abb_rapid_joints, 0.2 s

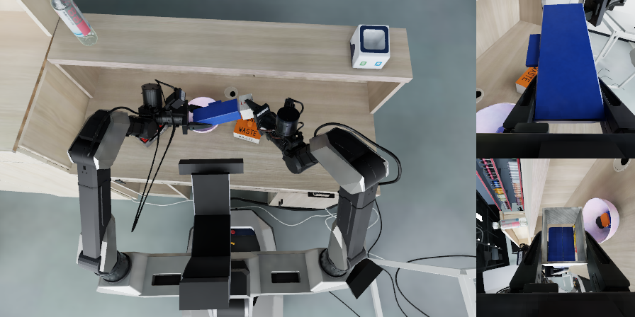R joints 31 108 -43 -62 1 75, 432 -89 256, 79 53 -31, -22 -22 -95, 44. L joints -17 126 -74 -30 -68 24, 420 51 215, 2 -99 -15, -97 -5 22, 55. Camera 30 -49 1002, 30 0 -95, -2 -100 -1
T_ROB_R: MoveAbsJ [31.1,108.4,-42.8,-62.0,1.1,75.5], vmax, fine, tool0;
T_ROB_R: g_MoveTo 43.9;
T_ROB_L: MoveAbsJ [-16.8,126.4,-73.7,-29.9,-67.7,24.5], vmax, fine, tool0;
T_ROB_L: g_MoveTo 55.2;

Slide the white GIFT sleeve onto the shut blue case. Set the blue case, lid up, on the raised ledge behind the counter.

T_ROB_R: MoveAbsJ [31.4,108.8,-42.6,-62.8,0.7,75.6], vmax, fine, tool0;
T_ROB_R: g_MoveTo 0.0;
T_ROB_L: g_MoveTo 14.2;
